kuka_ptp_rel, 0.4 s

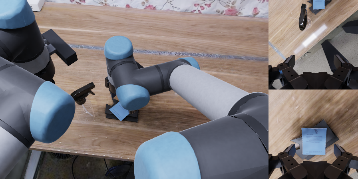R joints -157 -66 105 -128 -90 63, 476 97 58, -1 0 -100, -64 -76 1, 85. L joints -204 -116 116 -90 -89 17, 334 252 302, 2 2 -100, -66 -75 -2, 85. Camera 13 8 877, 54 5 -84, 10 -99 0

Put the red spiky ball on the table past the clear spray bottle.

R: GRIP(84.5)
